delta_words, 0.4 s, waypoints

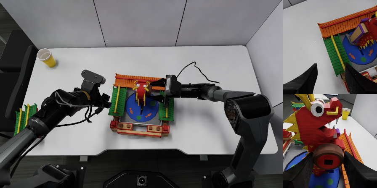R 29 717 349, -95 26 15, 12 -10 99, 51. L -167 648 296, 23 85 48, 90 0 -43, 48. Camera 852, -2 91 42, 100 2 0

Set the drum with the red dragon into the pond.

R right 0 tipaway 0 open 20 L left 2 up 2 away 6 tipaway 1 ccw 1 open 40
